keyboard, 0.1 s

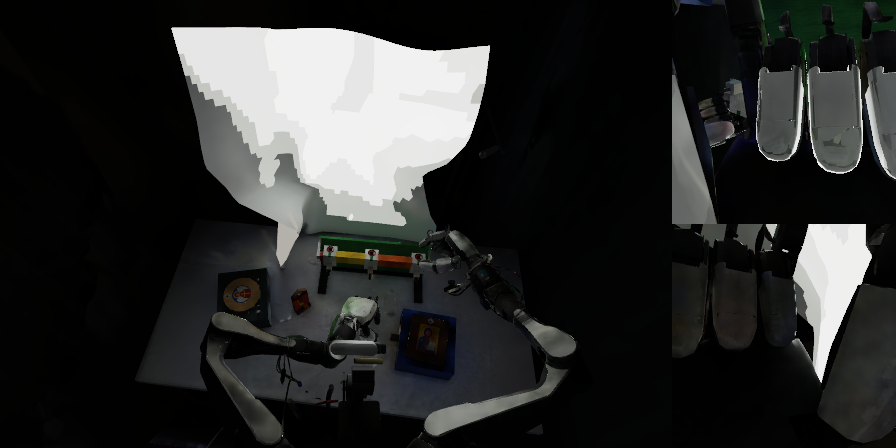R 241 1051 603, -99 0 11, -11 5 -99, 43, tips 43 106 70, 46 38 77, 26 76 7, 41 75 -8, 54 72 -21. L 104 1214 436, 85 51 -13, 15 -1 99, 27, tips 47 -96 66, 45 -44 70, 25 -71 7, 30 -78 -18, 50 -69 -22. Camera 1288, -1 83 56, 100 2 0

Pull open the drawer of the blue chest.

R> z7 L> d3 f2 s1 e1 z6
